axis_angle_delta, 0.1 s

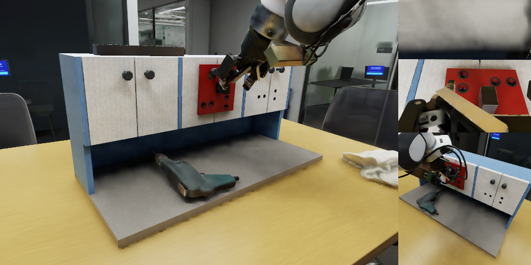R 598 144 257, 54 8 -84, -16 99 -1, 87. Camera 43 545 360, 83 -46 -31, -47 -88 3

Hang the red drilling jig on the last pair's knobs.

position: 0.2 0.1 0.1; gripper: 8.8
